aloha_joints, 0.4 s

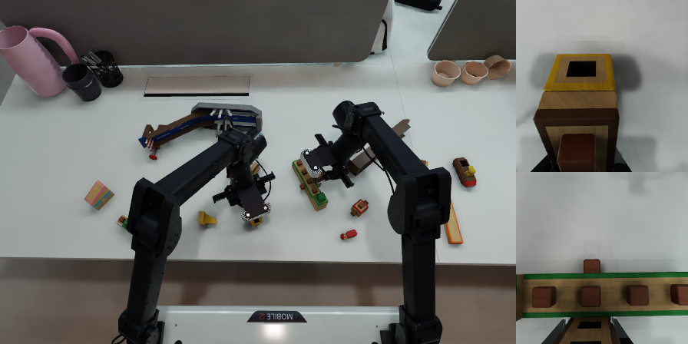R joints 13 132 115 -76 -29 -102, 407 -125 52, -20 46 -86, 91 41 1, 31. L joints -31 127 105 -74 10 127, 331 70 35, -23 -10 -97, -39 92 0, 31. Camera 2 7 865, 46 4 -89, 1 -100 -4
[-0.549, 2.221, 1.838, -1.294, 0.174, 2.215, 0.35, 0.235, 2.308, 2.001, -1.322, -0.503, -1.783, 0.35]

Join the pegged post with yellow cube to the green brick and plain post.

[-0.544, 2.084, 1.800, -1.347, 0.188, 2.161, 0.00, 0.236, 2.307, 2.034, -1.355, -0.502, -1.783, 0.00]
